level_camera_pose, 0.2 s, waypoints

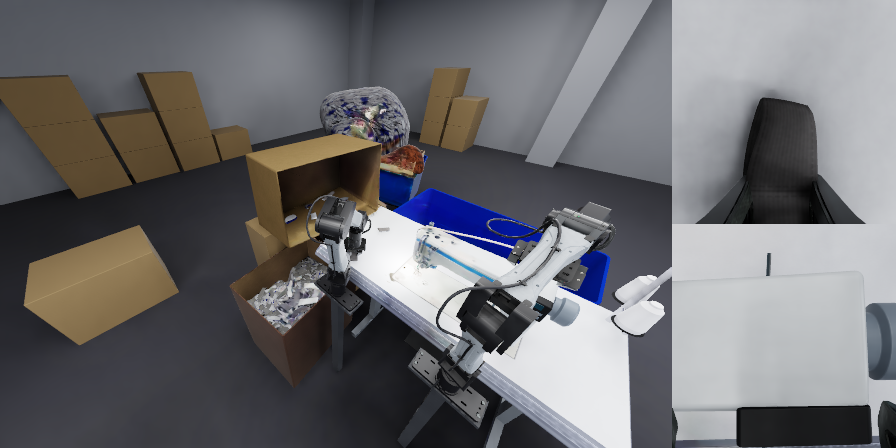R 556 479 426, 35 87 35, 71 0 -71, 98. L 87 775 803, 2 97 23, 99 0 -10, 29. Camera 792, 0 60 80, 100 0 0
R639620356535587535571500429098 L522694451502597523599500490029

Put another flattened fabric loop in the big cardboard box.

L522689451502597522600500491000
